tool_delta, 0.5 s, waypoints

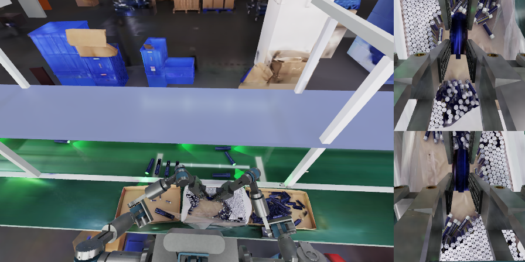R 93 1172 466, -42 91 8, 18 -1 98, 20. L 50 1173 473, 42 90 -7, -18 1 -98, 20. Camera 1302, -1 74 67, 100 1 0

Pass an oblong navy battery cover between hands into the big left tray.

R501499497500500500526 L500499498500500500480
